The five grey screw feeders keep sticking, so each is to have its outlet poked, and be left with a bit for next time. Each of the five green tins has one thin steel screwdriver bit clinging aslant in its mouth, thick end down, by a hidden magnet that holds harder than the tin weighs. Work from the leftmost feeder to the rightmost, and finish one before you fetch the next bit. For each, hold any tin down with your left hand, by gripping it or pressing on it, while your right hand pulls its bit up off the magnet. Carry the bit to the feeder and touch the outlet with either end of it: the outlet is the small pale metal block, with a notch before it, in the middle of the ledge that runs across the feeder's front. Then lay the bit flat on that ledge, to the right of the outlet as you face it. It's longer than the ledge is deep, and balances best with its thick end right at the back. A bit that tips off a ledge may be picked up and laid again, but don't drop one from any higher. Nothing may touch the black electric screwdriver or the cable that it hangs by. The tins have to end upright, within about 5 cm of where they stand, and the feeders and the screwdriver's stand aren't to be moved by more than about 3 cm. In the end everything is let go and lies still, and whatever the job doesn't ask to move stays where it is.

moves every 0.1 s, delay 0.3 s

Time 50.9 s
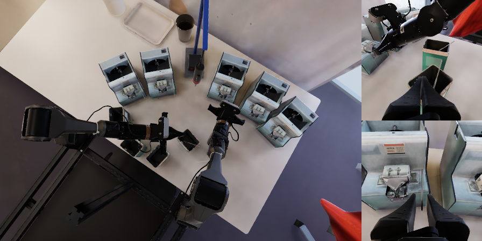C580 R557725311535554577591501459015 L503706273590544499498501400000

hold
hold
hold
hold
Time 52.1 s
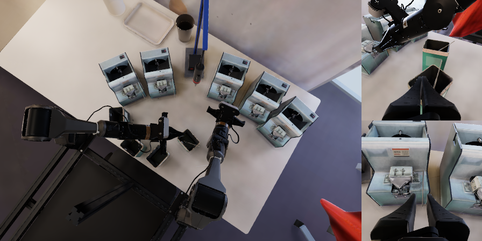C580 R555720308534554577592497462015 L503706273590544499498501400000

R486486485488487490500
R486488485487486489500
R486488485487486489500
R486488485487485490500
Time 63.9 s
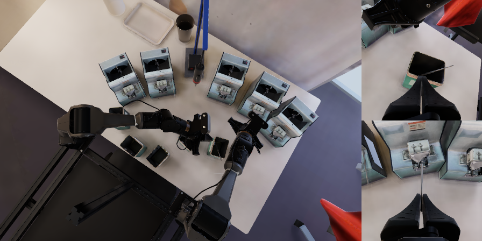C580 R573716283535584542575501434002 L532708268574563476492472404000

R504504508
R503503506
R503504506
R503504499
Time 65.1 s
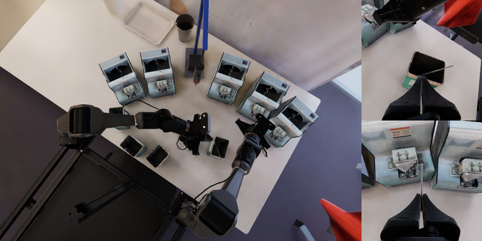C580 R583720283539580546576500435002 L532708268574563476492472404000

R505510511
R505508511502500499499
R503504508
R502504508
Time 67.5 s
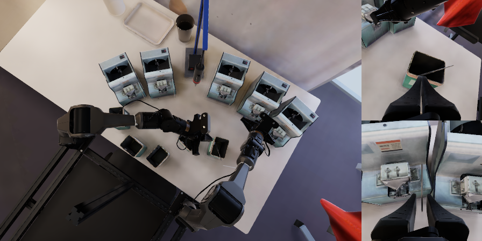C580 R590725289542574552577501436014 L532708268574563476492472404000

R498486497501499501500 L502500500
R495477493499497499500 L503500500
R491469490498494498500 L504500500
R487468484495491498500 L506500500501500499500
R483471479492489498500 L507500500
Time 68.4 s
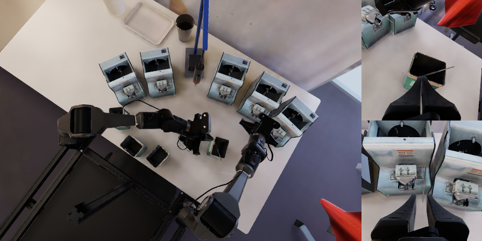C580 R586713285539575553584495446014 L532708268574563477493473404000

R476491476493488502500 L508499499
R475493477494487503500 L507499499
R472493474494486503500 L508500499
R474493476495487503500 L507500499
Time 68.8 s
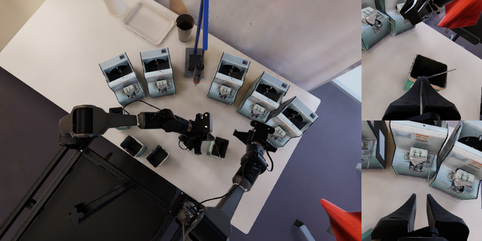C580 R577708276530581551592490462014 L534708269575562477493473404000

R471493474495486504500 L507501499500500499500
R468494472495485504500 L506501498
R468495473496485504500 L506501499
R466496472496484505500 L507501499500500498500
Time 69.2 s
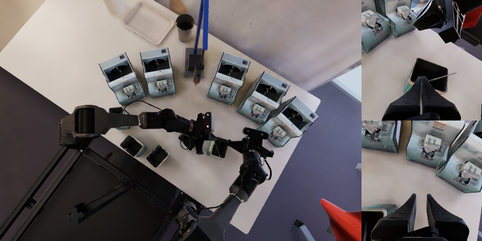C580 R569706268521585549597490476014 L536707269575562477493473404000

R465497471497484505500 L508500499
R465498471497485506500 L508500499
R473498480499489505500 L507500499
R476499484499490504500 L506500499
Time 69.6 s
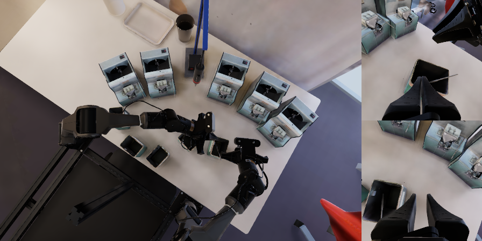C580 R560705259510588547599492493014 L537708269576561477493473404000

R478500486499491504500 L506500499
R479500486499492504500 L506500498
R481500487500493504500 L505500498
R483500489500494504500 L504501498
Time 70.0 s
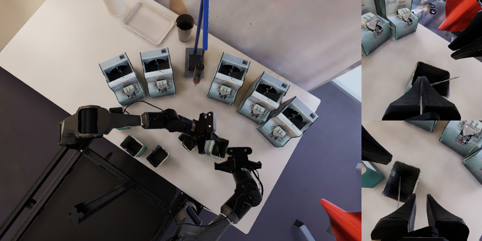C580 R552705253502589545600495505014 L538708269576561478493474404000

R485500492500495504500 L504501498
R486499493500495504500 L504501498500501499500
R487499494501496503500 L503501498
R487498494501496503500 L502501498
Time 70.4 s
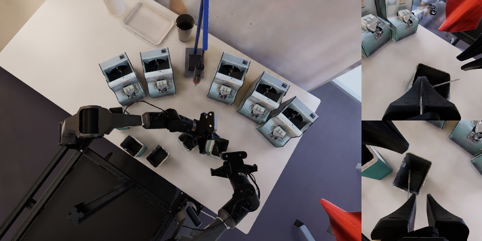C580 R548706249497590544599498512014 L539707269577560478493474404000

R487498494501496503500 L502500498
R489498496501497503500 L501499498
R492498497501498503500 L500499498
R493497499501498503500
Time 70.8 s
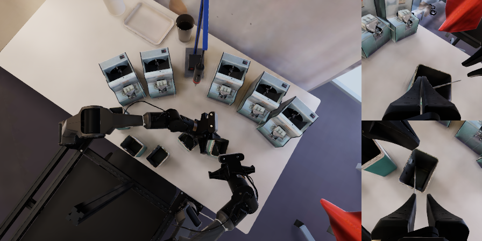C580 R546706247494590543599499515014 L540708269577560478493474404000

R494497499
R494497500
R495497500
R496497500
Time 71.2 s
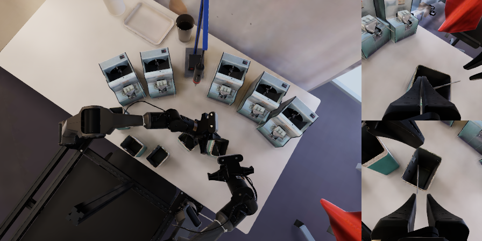C580 R545707246493590543599500517014 L540708269577560477492474404000

R497498500
R499498500
hold
hold
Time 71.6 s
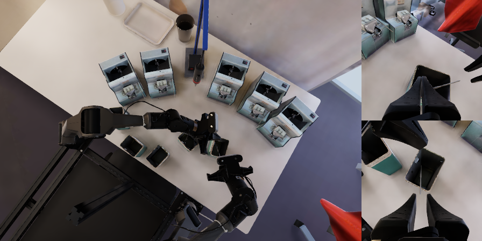C580 R543706246490589544598502518014 L540708269577560477492474404000

hold
R500505504 L503506499
R499511508 L507513497
R498517511500501499500 L509517496
R499522512 L509518497
R501521511 L507515498
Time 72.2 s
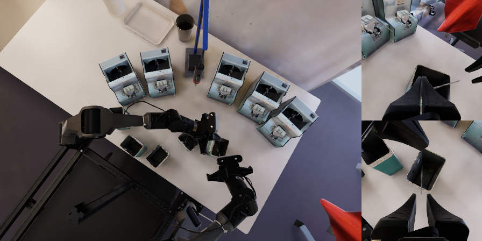C580 R543706246490589544598502518014 L540708269577560477492474404000

R502518509 L506512500
R502514507 L504509501
R501511505 L503509501
R501508503 L501509501
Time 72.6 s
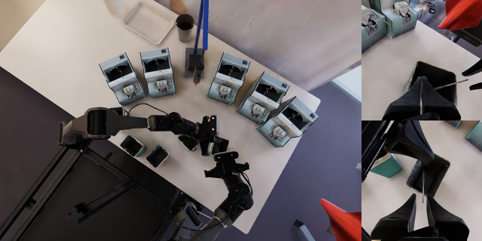C580 R542711249490589544598501519014 L542715267576560477492473404000

R501507502 L500510501
R501506501 L499510501
R501506501 L499509501
R501506501 L498510501
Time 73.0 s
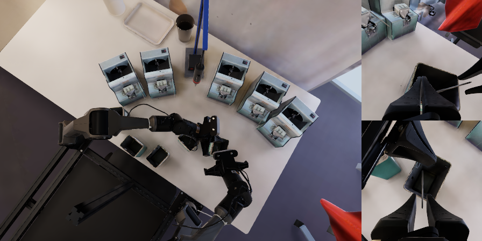C580 R542713250491589544598501519014 L543715267578559477491474404000

R501505501 L498510501
R500503501500501501486 L498510501
R500501500500501500486 L498509501
R501496498 L498508501
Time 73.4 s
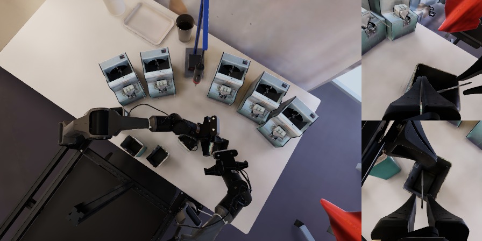C580 R542714250491589544598501519014 L543715267578558477491474404000

R501492496499500500500 L498508501
R501483493498500499500 L498508500
R502473490498500497500 L498508500
R502465486498502493499 L498507501
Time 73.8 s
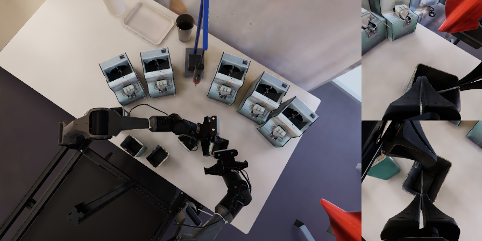C580 R542714250491589544598502518002 L543715267578558477492474404000

R500462483498503491500 L498507501
R504467484500507489500 L498501500
R509472487501511489500 L498494500
R517480493503515488500 L498485500499501500500
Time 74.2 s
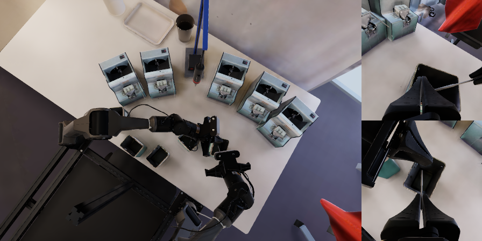C580 R543707248495590543599498515002 L543715267578558477492474404000

R525484498504518487500 L498477498
R530489502506519487500 L498471499499502497500
R532494503506518488500 L498465500499501496500
R533499505507518488500 L497460501499501495500
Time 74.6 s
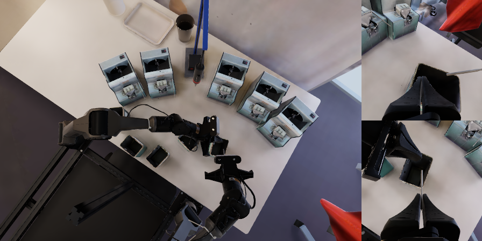C580 R546700245509590543599488503002 L543715267578559478493474404000

R535501507508518488500 L496457502499501494500
R538505510509518490500 L495454504499501494500
R539508511510518491500 L495453505500500494500
R540510513512518492500 L493454505500500495500
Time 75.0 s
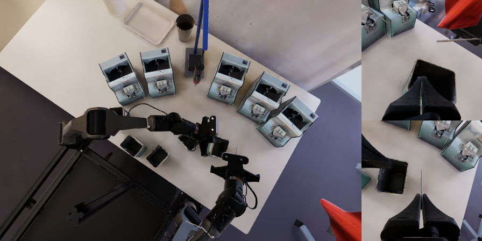C580 R555699246529585545595477481001 L541714267576561476491473404000

R540511514514518493500 L492456505500500495500
R540512516516517495500 L490457505500500495500
R540513517518515496500 L489458506500500495500
R528507512513509497500 L493462505500499495500
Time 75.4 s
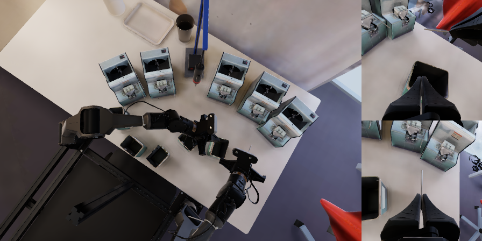C580 R567704250545577545587474458001 L538708268575561475491473404000

R526507510513507498500 L493463504500499495500
R525508509513506499500 L493464504500499496500
R526510509513507500500 L492465504500500496500
R519505507511505500500 L495466504500500495500
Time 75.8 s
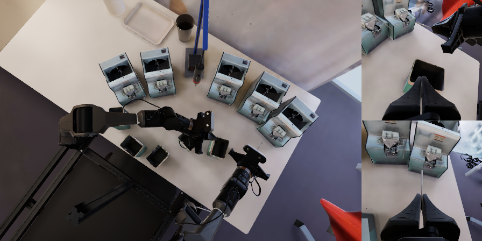C580 R577709254554569548578480441001 L535704269575561475491472404000

R516503506509502500500 L496467504501499495500
R514503505508501500500 L496468503501499495500
R513503505507501500500 L496468503500499495500
R511502504506501500500 L497469502500500495500
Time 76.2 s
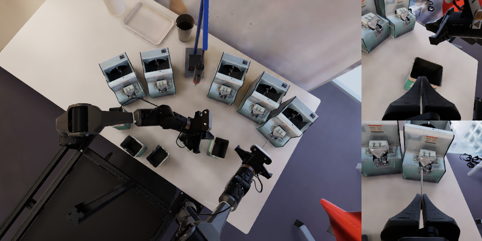C580 R584714257557563552573489433001 L532702269574563475491472404000

R511500504505501500500 L498469503500500495500
R510499504505501500500 L498470503500500494500
R510499504505501499500 L498469503500499494500
R511498504505501498500 L498469503501499494500
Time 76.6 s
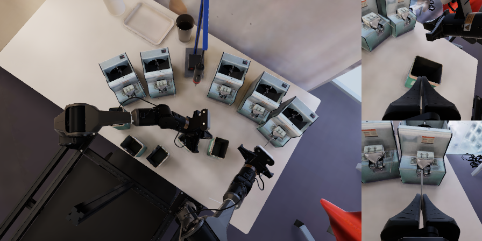C580 R587717258557561555572496430001 L530701270573563475492473404000

R510496504504500498500 L500469502500499494500
R508494502503500498500 L501469502500500494500
R506493502502500497500 L501470502500500494500
R505492502501499497500 L501471502500500494500
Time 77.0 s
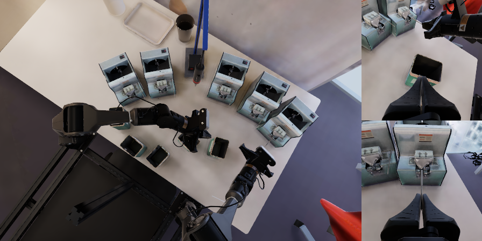C580 R589719259557560556570500429001 L529701270573564476492473404000

R504493502501499497500 L502470502501499494500
R504493502 L502474501501499494500
R504494502 L502481501500500496500
R503496501 L502490500
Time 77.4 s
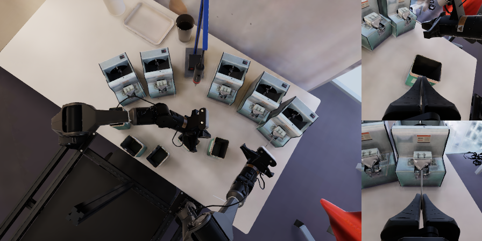C580 R590719259557559557570502428001 L529699270574563476492473404000

R501498500 L502496500
hold
hold
hold
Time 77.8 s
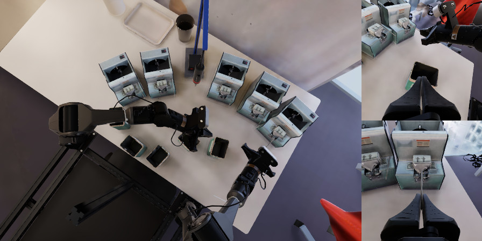C580 R591718259558557558570501428001 L529693271576560476491474404000

hold
R506504505
R513508511
R516508514
R516505515
R511502512
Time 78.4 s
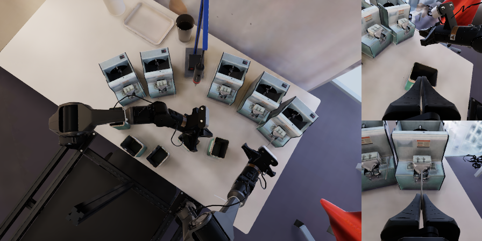C580 R592718260558557558570500429001 L529692271576560476491473404000

R507501508
R504501506
R504500506
R502500499
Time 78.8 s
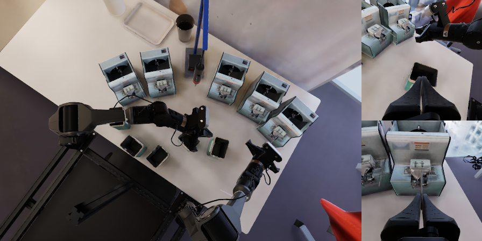C580 R596720263558557558570500429001 L529692271576560476491473404000

R499500492
R505502485502500499500
R512504478503500498500
R519506481504501497500
R521509488504500497500
R514508495
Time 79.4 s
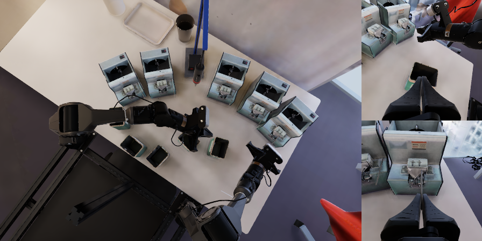C580 R598720261559556558571499429001 L529693271576560476491473404000

R512504504
R511502511502500498500
R511502513
R509502512502500498500
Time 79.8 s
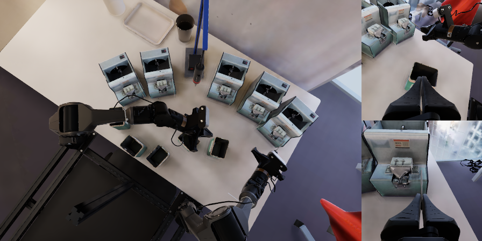C580 R604722256561552560570500429001 L529693271576560476491473404000

R505501509
R504501507
R505502507502500499500
R505503507
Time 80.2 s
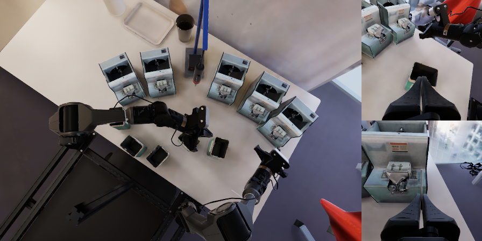C580 R607723259562550561570499429001 L529693271576560476491473404000

R504503506
R502503505
R501503504
R500503503
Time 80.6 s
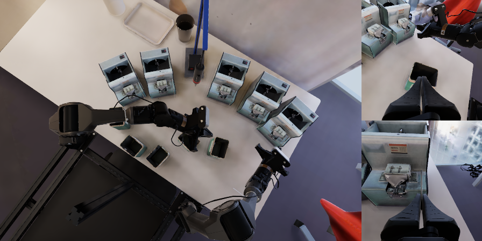C580 R609724261562549561571499429001 L529693271576560476491473404000

R500501502
R500501502
R500500502501501501515
R500500502501501501515
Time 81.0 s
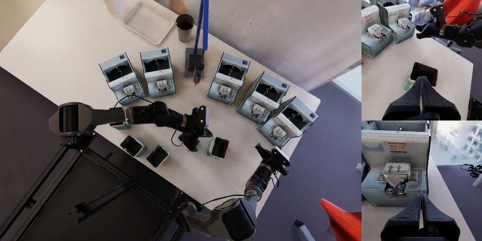C580 R610725261562549562571499429001 L529693271576560476491473404000

R500500502501501500509
hold
hold
hold
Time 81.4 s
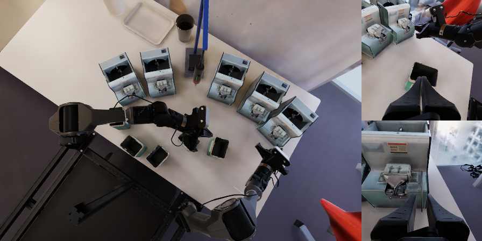C580 R610725262562548562571500429015 L529693271576560476491473404000

hold
R496495497 L500500500500500500540
R493489494 L500500500500500500540
R489481490 L500500500500500500538
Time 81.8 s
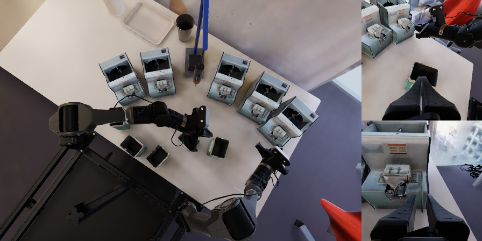C580 R610725262563548561570500429015 L529693271576560476491473404000

R486475487 L500500500500500500518
R486476486 L500500500500500500506
R488478485498502500500
R490480486498502500535
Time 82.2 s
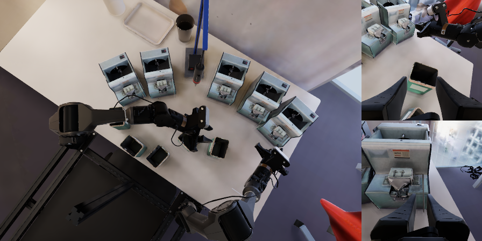C580 R608721261563546562571500429015 L529693271576560476491473404047

R492482487499502500535
R493485489499502501520
R494489490
R495492490498502501500
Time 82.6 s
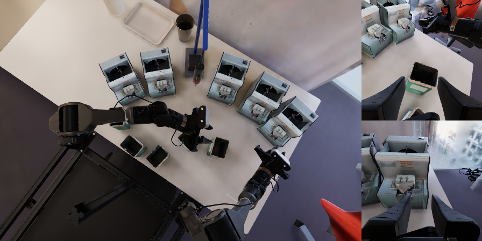C580 R604712258564545562570499429039 L529693271576560476491473404050

R496493490
R497494491
R497494491499502500500
R497494491
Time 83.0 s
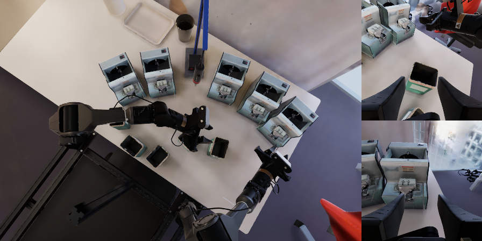C580 R603708257564545562570499429050 L529693271576560476491473404050

R497495492
R499497492
R499500493498502501500
R499501493498502501500
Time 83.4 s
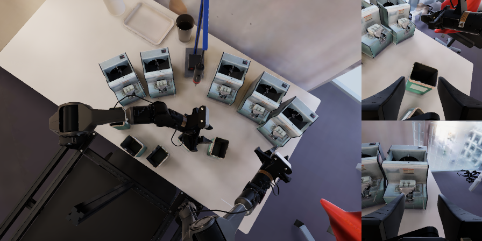C580 R602705256565544562570499429050 L529693271576560476491473404050

R500501494498502501500
R499501494
R500501495
R500501497
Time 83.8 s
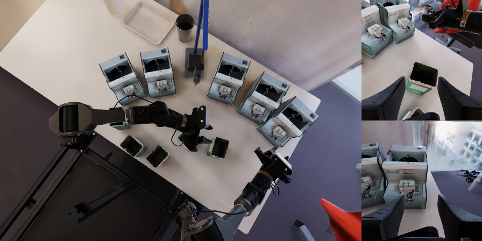C580 R602704256565544562570498428050 L529693271576560476491473404050

hold
hold
hold
hold
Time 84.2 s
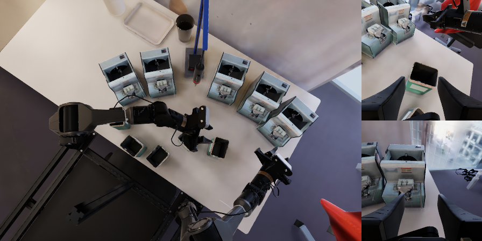C580 R602705255566545561569498427050 L529693271576560476491473404050

hold
hold
hold
hold
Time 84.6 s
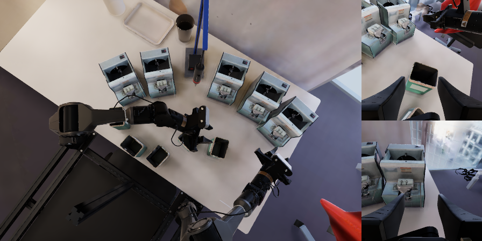C580 R602705255566545560568498427050 L529693271576560476491473404050

hold
hold
hold
hold
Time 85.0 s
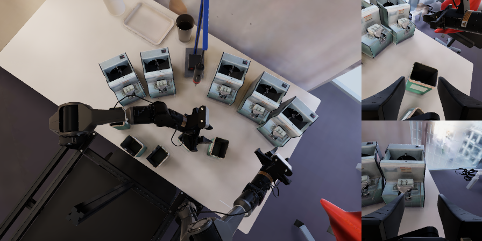C580 R602705255566545560568498427050 L529693271576560476491473404050

hold
hold
hold
hold
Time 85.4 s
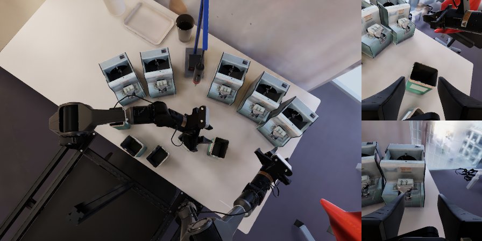C580 R602705255566545560568498427050 L529693271576560476491473404050

done
